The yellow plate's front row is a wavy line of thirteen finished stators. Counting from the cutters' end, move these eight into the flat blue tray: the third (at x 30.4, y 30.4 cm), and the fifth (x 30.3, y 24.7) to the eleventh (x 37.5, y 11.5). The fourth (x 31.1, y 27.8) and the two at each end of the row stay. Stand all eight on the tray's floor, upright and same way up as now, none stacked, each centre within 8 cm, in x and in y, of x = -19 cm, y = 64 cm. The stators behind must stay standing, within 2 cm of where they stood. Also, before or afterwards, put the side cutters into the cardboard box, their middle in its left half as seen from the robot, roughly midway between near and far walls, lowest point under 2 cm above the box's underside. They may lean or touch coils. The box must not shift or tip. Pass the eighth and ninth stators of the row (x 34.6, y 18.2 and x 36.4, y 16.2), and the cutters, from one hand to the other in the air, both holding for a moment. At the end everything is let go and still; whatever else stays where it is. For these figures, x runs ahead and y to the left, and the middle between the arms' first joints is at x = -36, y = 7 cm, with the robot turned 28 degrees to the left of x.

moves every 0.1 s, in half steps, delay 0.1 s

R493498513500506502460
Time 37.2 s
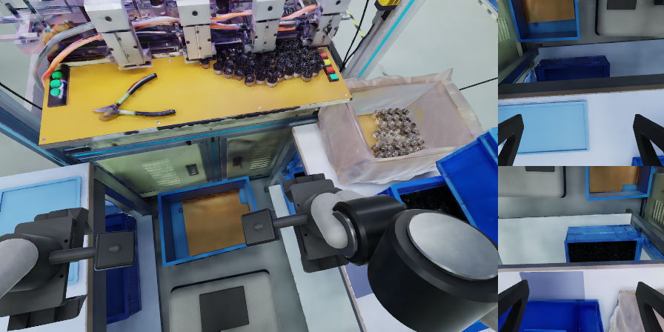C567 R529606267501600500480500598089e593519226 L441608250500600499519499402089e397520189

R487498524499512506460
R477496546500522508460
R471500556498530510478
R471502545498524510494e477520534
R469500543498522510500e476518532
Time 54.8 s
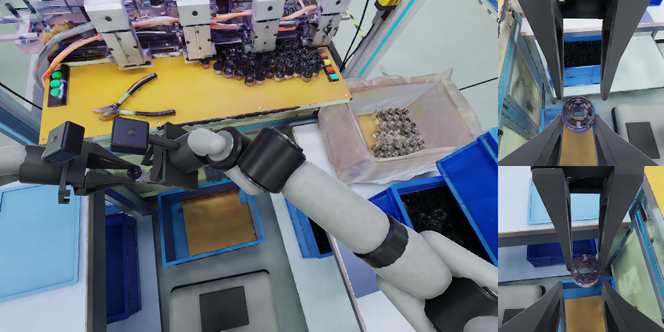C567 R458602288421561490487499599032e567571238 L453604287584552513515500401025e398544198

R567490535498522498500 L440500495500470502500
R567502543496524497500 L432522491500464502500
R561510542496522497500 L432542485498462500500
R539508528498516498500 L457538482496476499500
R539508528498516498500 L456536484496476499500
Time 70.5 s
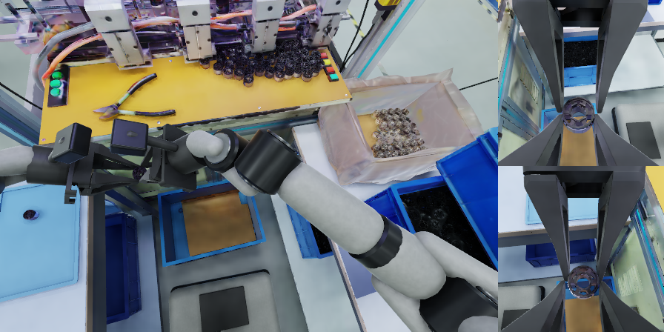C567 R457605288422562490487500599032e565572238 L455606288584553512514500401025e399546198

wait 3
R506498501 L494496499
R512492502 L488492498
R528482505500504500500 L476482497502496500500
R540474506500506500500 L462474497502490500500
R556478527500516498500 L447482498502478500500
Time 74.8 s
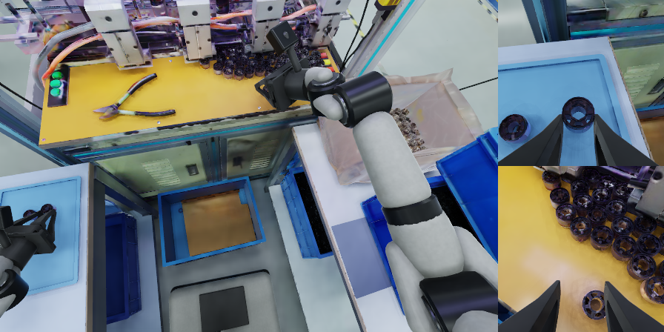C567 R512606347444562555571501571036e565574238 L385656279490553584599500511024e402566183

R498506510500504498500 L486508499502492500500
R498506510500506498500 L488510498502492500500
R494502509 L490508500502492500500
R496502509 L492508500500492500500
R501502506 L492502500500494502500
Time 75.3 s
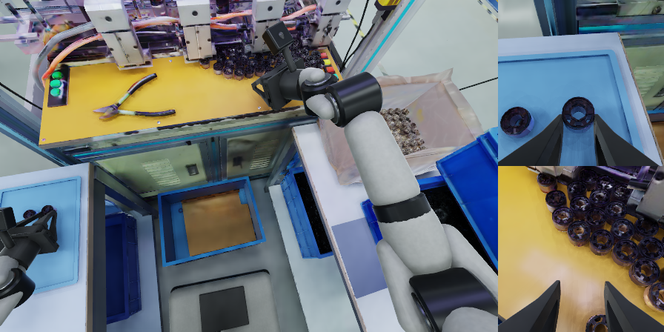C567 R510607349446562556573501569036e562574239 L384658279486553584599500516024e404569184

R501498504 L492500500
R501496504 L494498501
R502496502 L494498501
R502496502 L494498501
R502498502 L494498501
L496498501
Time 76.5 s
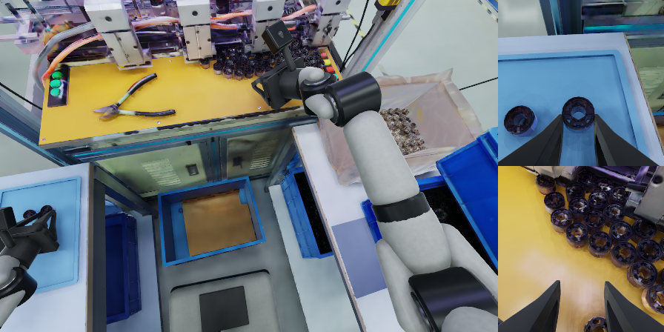C567 R510606349445561558572499569036e563574239 L383659279484553583598500519024e404569184

R550514471
R542522471494502499500
R531514475
R526506481
R523504484
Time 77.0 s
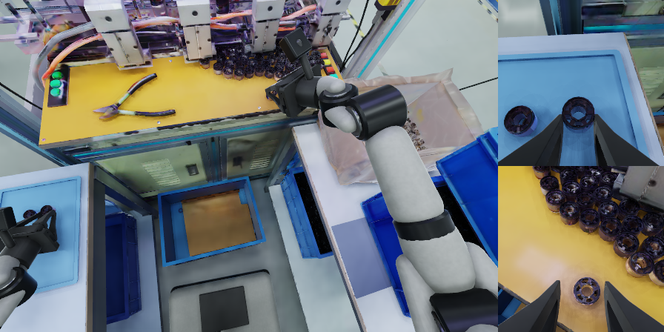C567 R518606344447561559573498568036e569576234 L383659279484553583598500519024e404569184

R519508485
R515510487
R515508487
R515506487
R514504488
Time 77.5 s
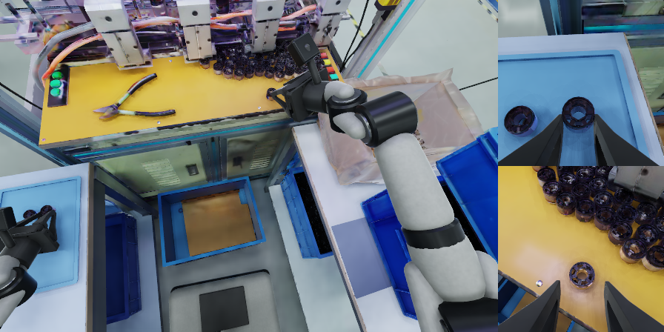C567 R522606342447561559574498568036e572577231 L383659279484553583598500519024e404569184

R510504490
R506504491
R503504493
R503506494
R503504494
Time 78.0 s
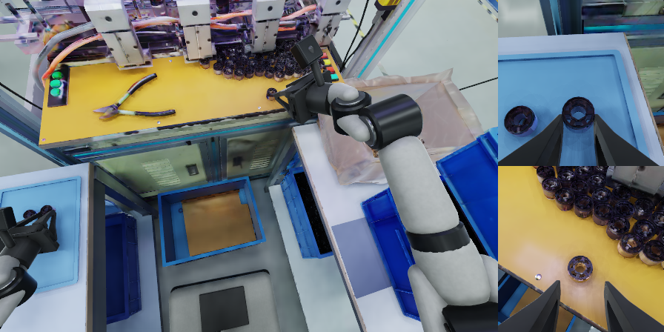C567 R523606342447561559574498568036e573577230 L383659279484553583598500519024e404569184

R503504494
R505504497
R502502498
hold
hold
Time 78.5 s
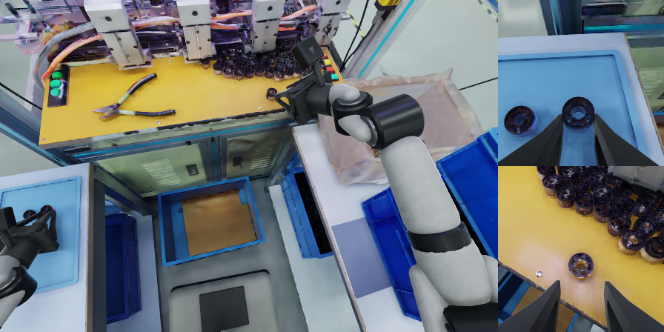C567 R523606341447561558573499568036e573577230 L383659279484553583598500519024e404569184

R495508507 L500506500
R488516512 L500512500
R485516515 L500514500
R477510512 L504512501
R483498515 L506512499
R487500514 L506510499
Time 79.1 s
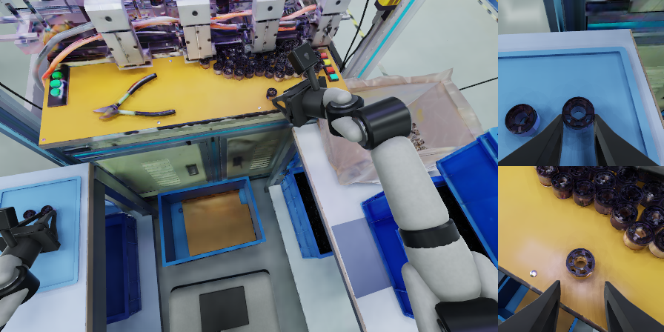C567 R523611342447563557574501567036e571577232 L382661279483553583598501520024e405571185

R484502511 L504510499
R484502511 L504508499
R484500511 L504508499
R486500512 L504506499
R488498508 L504504499
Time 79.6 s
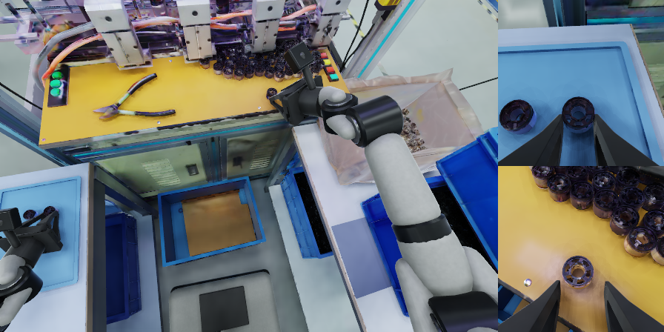C567 R521613344447563557574501567036e569577233 L382663279483553583598501520024e406572185

R491496504 L504502501
R491494504 L504502501
R491494504 L504500499
R493494505
R493496503
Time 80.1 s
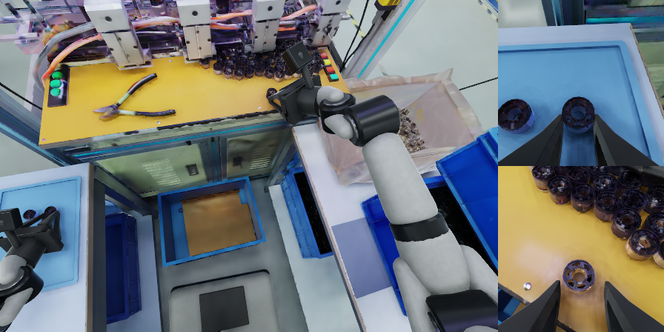C567 R521613345447562557574500567036e569577233 L382663279483553583598501519024e407573186

hold
hold
hold
hold
hold
R500500500500500500495 L500500500500500500523
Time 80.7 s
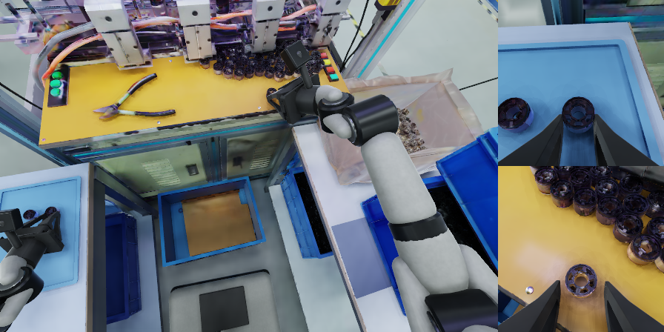C567 R520612345447562558574500568036e568577234 L382663279483553583598501519024e407573185

R500500500500500500495 L500500500500500500523
R500500500500500500492 L500502500500500500516
R500500500500500500492
R500500500500500500492
R500500500500500500492
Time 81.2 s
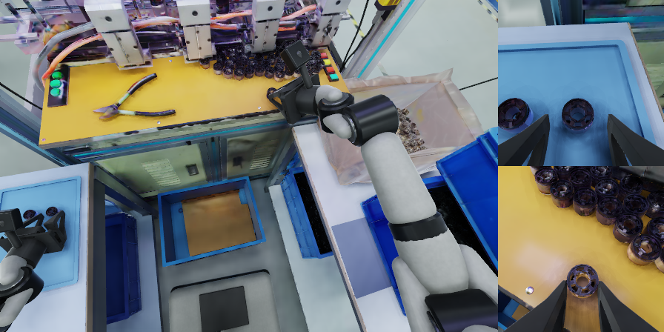C567 R520612345447562558574500568025e568577234 L383663279484553583598500519047e407573185

R500500500500500500495
R500500500500500500495
R500500500500500500506
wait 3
R500496498 L501492496500500500495
R500490498 L501486494500500500495
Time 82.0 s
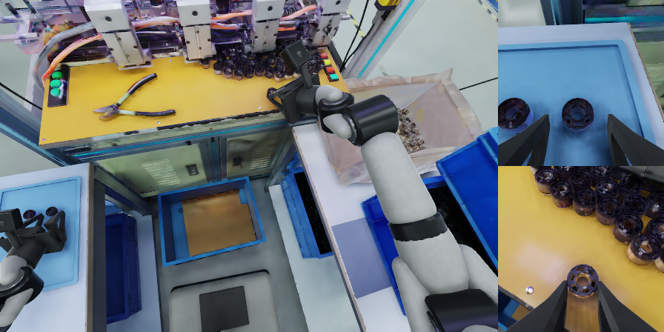C567 R520612345447562558574500568024e568577233 L383663279484553583598500519046e406572185

R503482496 L500472488500504500500
R503472494 L497460483500506500500
R507464485 L495444483500516502500
R512458478 L495434483500524502500
R495466462500492498500 L510430492500534502500
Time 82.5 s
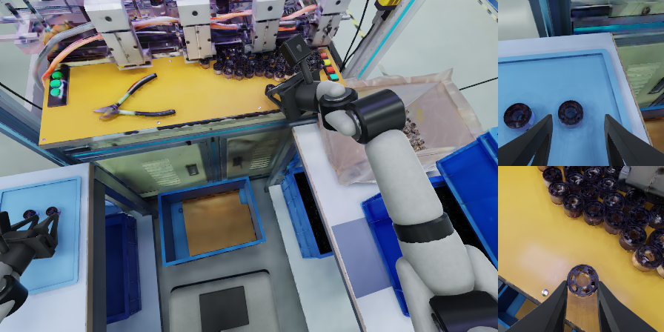C567 R518606343445561557572500569024e570577233 L385655275492553584600499510042e401565181

R476478446500484498500 L522426502500538502500
R484500458496488499500 L514446511502524502500
R474512456494486499500 L522454510502522502500
R462508452496480499500 L543456508500530502500
R467506457496484499500 L538466505500524502500
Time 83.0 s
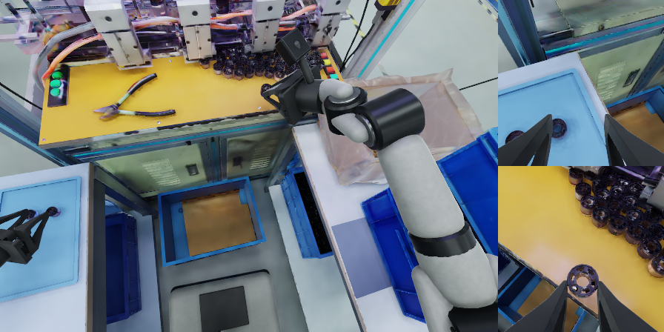C567 R513601335440561553565498576024e574576230 L391642275514553584599499484042e396552179

R471504462496484499500 L530458514502524502500
R462502454498480500500 L544454515500530502500
R467502459498482500500 L538460513500524502500
R465500461500482500500 L536458513502524500500
R462502454500480500500 L547458509500530500500
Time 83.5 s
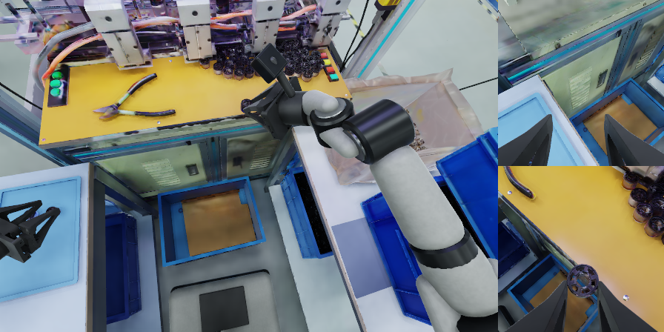C567 R504601325434562543553499585024e576575229 L402633278532552579593499463042e394545179

R465500461500482500500 L539464509500524502500
R467500461498482500500 L538458515502524502500
R464502456498480498500 L547458511500530502500
R467500461500482500500 L539464511500526502500
R466494465502482500500 L538460513502526502500
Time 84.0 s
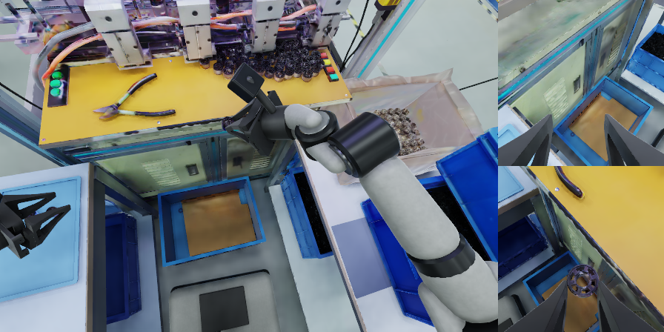C567 R494603315427562530539501592024e577575228 L413625280550553569581499442042e393541180

R465494461502480498500 L549458511500530500500
R466496463500482500500 L540460514502522500500
R466496463500482500500 L539454520504524503500
R463498458500480498500 L548456513500530502500
R466496463500482500500 L542458516502524500500
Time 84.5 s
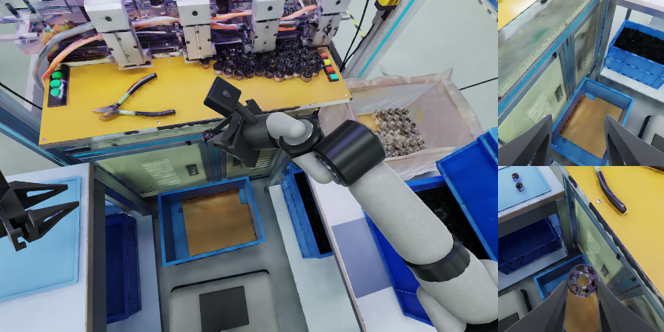C567 R485603306424562519525500597024e577574229 L423618280563554555566499425042e393538182

R466494463500482500500 L543454520504524501500
R461494460502480500500 L550456514500532500500
R464494465502482500500 L544460515502524500500
R462494464500482500500 L545456521504524501500
R455494459500478500500 L552460514500532500500
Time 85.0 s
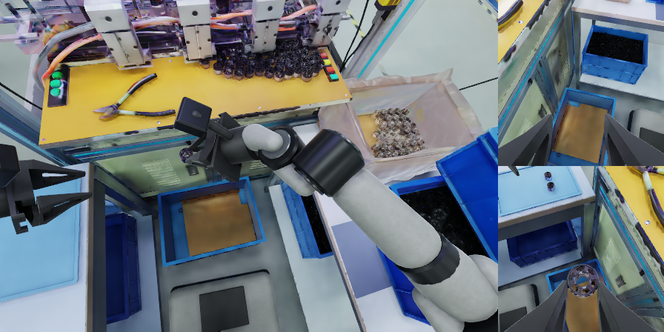C567 R476603297422562508510500600024e576572231 L433608283575553540548499412042e394538186

R462492466500482502500 L542464514502524498500
R461500478500484502500 L539470520504522501500
R457508482500482500500 L547484511500528502500
R457502480500484500500 L544482513502524500500
R465498489500490502500 L536492515504514499500
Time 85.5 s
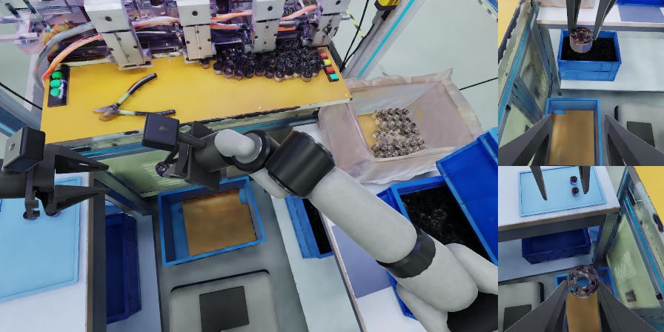C567 R466604289422562495494500600024e572572234 L445603285582553521525499403042e395541191

R476502499500494500500 L526508511502508500500
R478504498 L525514507500508500500
R479500492500494500500 L528510505500508500500
R484500497 L519510506
R490500500 L516508503500504500500
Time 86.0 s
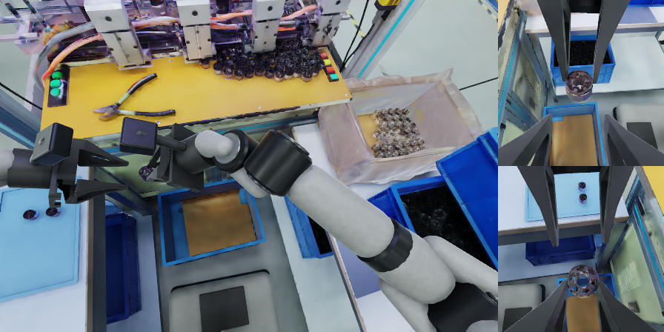C567 R460604288422562492489500599024e567572237 L451604287584553515518500402042e397545195

R488500498 L514508503
R489502496500498502500 L512506502500504500500
R492502499 L514506503
R492502499500498500500 L512506500500504502500
R493502497 L512504500
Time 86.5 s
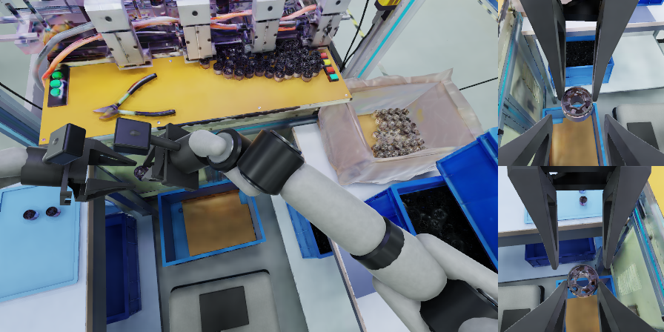C567 R458605288422562491488500599024e565573237 L454606287584553513515501401042e398547197

R494500497 L506504501
hold
hold
hold
hold
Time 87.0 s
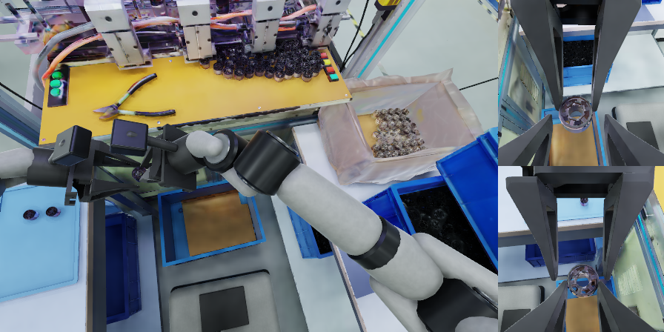C567 R457605288422562491488500599024e565573237 L455606287584553512514501401042e399548197

L502500500498500500495
L502500500498500500495
L500500500500500500492
L500498502500500500492
L500498502500500500492
L500498500500500500492
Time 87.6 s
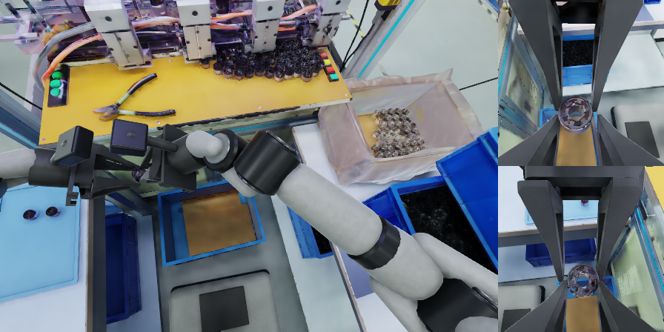C567 R457605288422562490488500599024e565573237 L455607287584553512514500401029e399548198

L502498500500500500492
L500500498500500500492
L500500500500500500495
L500500500500500500495
L500500500500500500506
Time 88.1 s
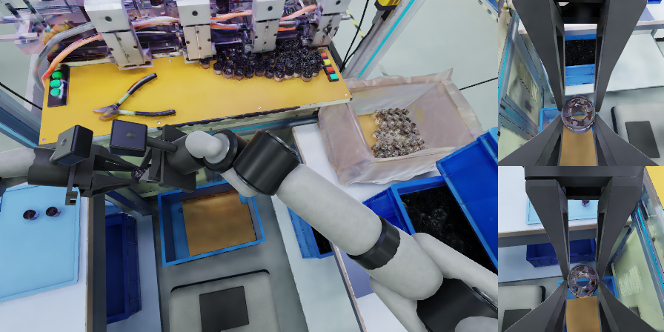C567 R457605288422562490487500599024e565573237 L455607287584553512514500401025e399548198

hold
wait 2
R502500502500500500514
R502500502500500500510
R500500500500500500506
hold
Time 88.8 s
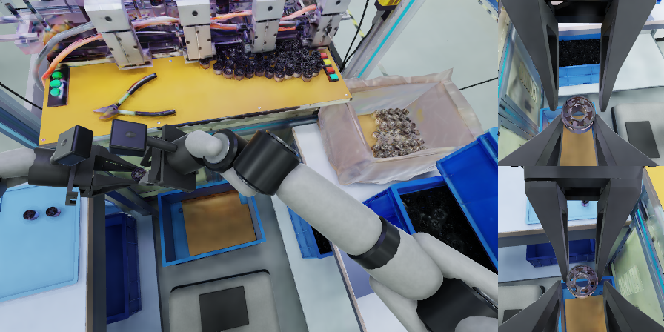C567 R457605288422562490487500599034e565573238 L455607287584553512514500401025e399547197

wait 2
R506496501 L494496499
R512492500 L488492498
R524482503500502500500 L474482497500496498500
R536472505500506500500 L460474498502490500500
R554476518498518500500 L450482497504482501500
R566488529498526500500 L446496496502474500500
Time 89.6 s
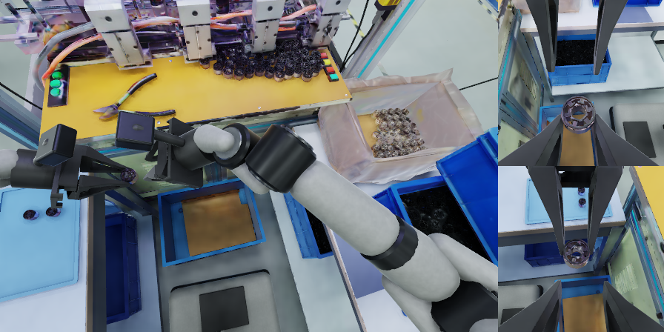C567 R461600289421561493490498599034e568571237 L450604286584553514518499402025e397545195

R556502527498524498500 L454506493500478500500
R552510524496522497500 L455522489500476500500
R555504533498524500500 L452532487500472500500
R560504538498524500500 L450536482500472500500
R560510536496524497500 L448538482498472500500
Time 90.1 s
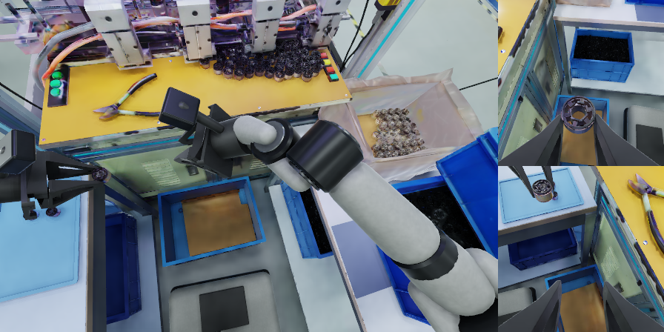C567 R475598298421561509510498599034e575572232 L438606285578553533538501408025e395540189

R558508536496526499500 L448536484500470500500
R558506538498524498500 L450536486500472500500
R557508533498524498500 L448540482500472500500
R558508536498526500500 L446540484500470498500
R556508535498524500500 L445540481498470500500
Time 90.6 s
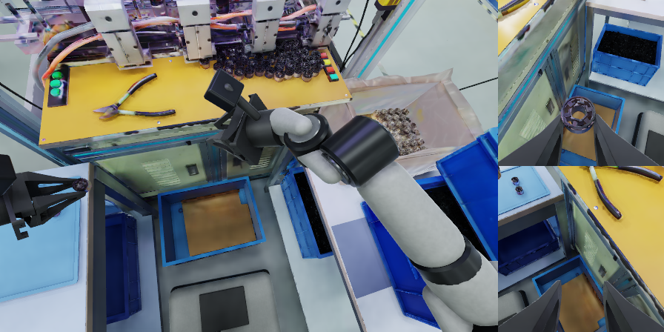C567 R489598308425561525531499595034e578573228 L427614282569552551559501419025e393539184

R557510533498524500500 L445542481498470500500
R560510538498526500500 L444540485500470500500
R560510538498524500500e508500491 L444540483500472500500
R556510535496524499500e505500495 L445542481498470500500
R562508538498526500500 L443542481498468500500
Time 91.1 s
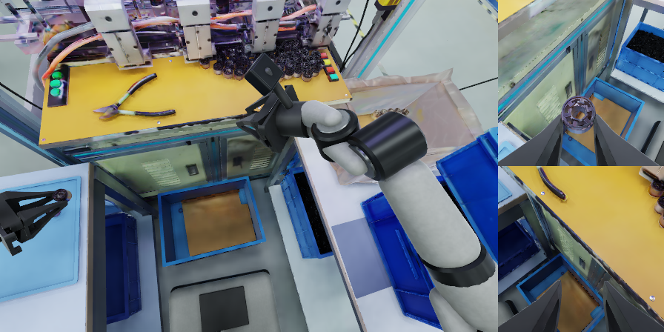C567 R502598318431561540549499587034e580575226 L414622279555552565577500436025e393540181

R560506538498526500500 L446538482500472502500
R556510535496524499500 L446540482500472502500
R556510537498526502500 L442540483500470500500
R556506539498526502500 L444540483500470500500
R554508537498524502500 L448540482500470500500
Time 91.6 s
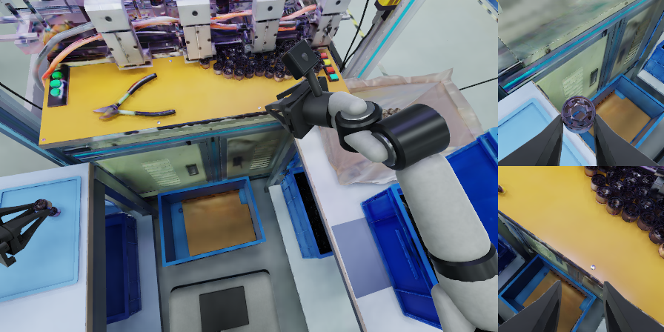C567 R518599329442561554567498574034e579577225 L399631275537553576590501456025e393543179

R556506539498524502500 L450538486500470498500
R556502539498524500500 L450536486500472500500
R554506537498526500500 L449538488502470500500
R555500541500526500500 L451540489502468500500
R556500539500524502500 L456542487500472498500
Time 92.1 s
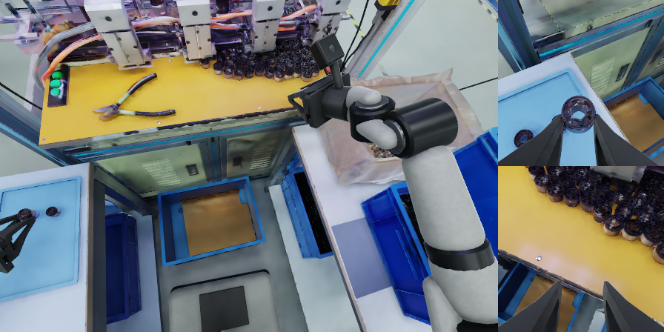C567 R531601338453562563581500559034e576578226 L387640272517553583598501480025e395549178

R553504543500526500500 L458548486500470498500
R547508544500526500500 L455548489502470500500
R539508540498524500500 L465548489500472500500
R522502523500514500500 L483530493500484498500
R506504522500510500500 L489524496500486498500
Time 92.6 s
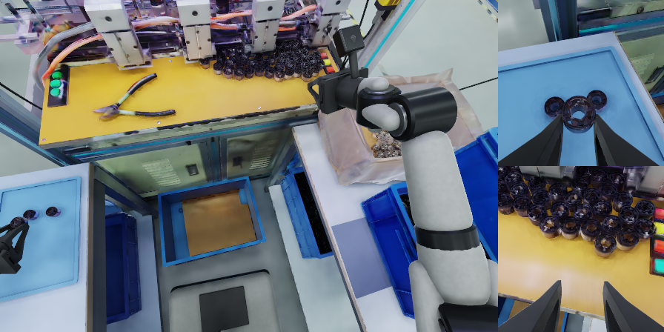C567 R543603347467562571591500542034e571579230 L377650270499553585600500502025e397558179

R502514523500512500500 L482524497502484500500
R499514524500512500500 L483528493500484500500
R492510519502508502500 L491528492500488500500
R495506515502506500500 L489520496500490500500
R497504514500506500500 L489514496500490500500
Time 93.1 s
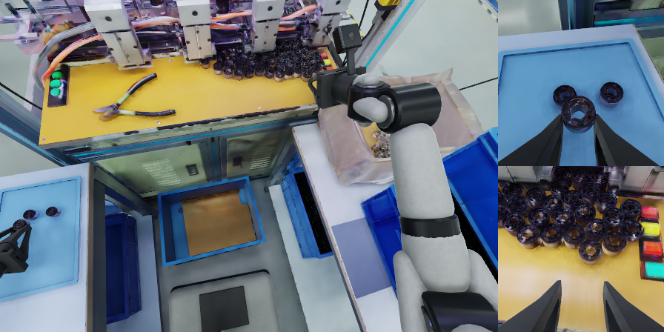C567 R544606352473562574594500534034e566579234 L374655269491553584599500511025e400563179

R498504512500506500500 L491514494500492500500
R496504511 L491516494500492502500
R496506511502504500500 L491516494500492502500
R496508509500506500500 L493514495500492500500
R495504507 L495510495500494500500
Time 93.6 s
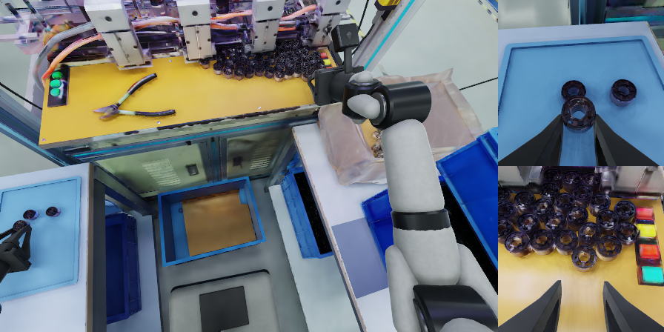C567 R545607354476562575595500530034e564578235 L372658269486552584599500516025e401566180

R495498505 L495506495
L497504495
L495504495
L495504495
L496504497
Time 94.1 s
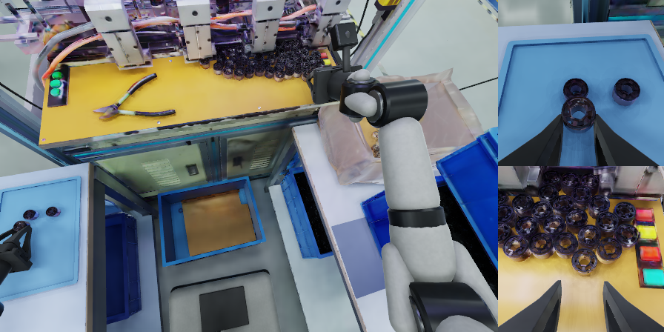C567 R544607355477562575596501529034e562578236 L372659269485552584598500518025e402566180

L500502498
hold
hold
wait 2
R498508510 L500506500
R497514516500502500500 L500512500
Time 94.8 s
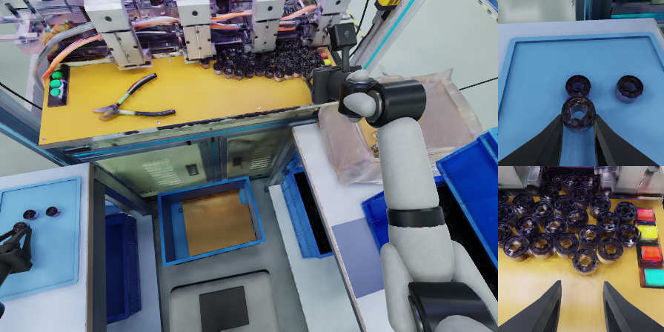C567 R544608356477562575596500529034e562578236 L371659268484553584598500519025e402567180

R495514517 L502514500
R493508515502502500500 L504514501
R495504513 L506510503
R496506509 L506508503
R498506510500502500500 L506506503
